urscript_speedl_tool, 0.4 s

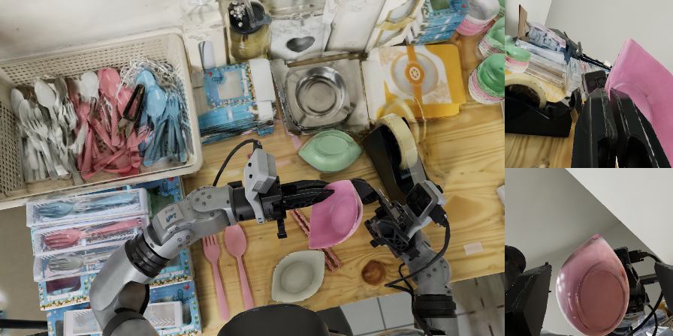R 165 705 136, -57 -78 26, -31 50 81, 78. L 105 695 153, 98 -13 15, 8 -42 -91, 4. Camera 907, 0 97 26, 100 0 0

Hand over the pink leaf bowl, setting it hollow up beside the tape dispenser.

speedl(in_tool([0.122, -0.015, -0.029, -0.21, -0.05, -0.29]), a=5) # right
rq_move(0) # right
speedl(in_tool([-0.069, 0.006, 0.070, 0.13, -0.35, -0.01]), a=5) # left
rq_move(255) # left
